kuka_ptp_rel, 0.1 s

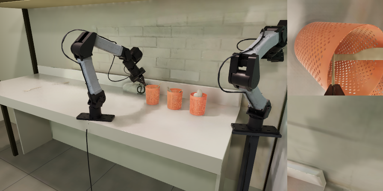R joints -42 40 66 -66 -35 -25, 192 -447 306, 85 -1 -53, -2 -100 -1, 98. L joints -35 76 53 -34 13 -62, 251 175 132, 30 -49 -82, 28 -77 57, 1. Camera -943 -29 478, 93 16 -33, 17 -99 -1

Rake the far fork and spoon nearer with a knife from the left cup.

L: GRIP(0.0)
